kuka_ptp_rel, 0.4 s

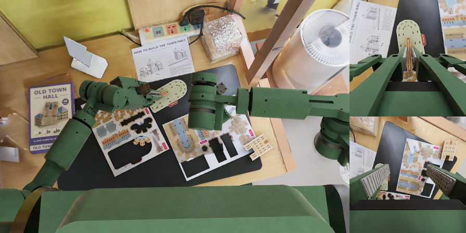R joints 146 -101 0 71 47 -94 -42, 372 -112 161, 13 -16 -98, -81 -58 -2, 83. L joints -93 -113 110 -69 -2 56 52, 447 67 35, 23 -48 -85, -93 -36 -6, 10. Camera 69 10 1160, 26 -1 -97, -2 -100 0

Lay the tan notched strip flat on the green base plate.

R: GRIP(84.9)
L: PTP_REL {A1 -0.06, A2 0.52, A3 0.91, A4 0.14, A5 0.19, A6 -0.73, A7 -2.18}
L: GRIP(8.2)
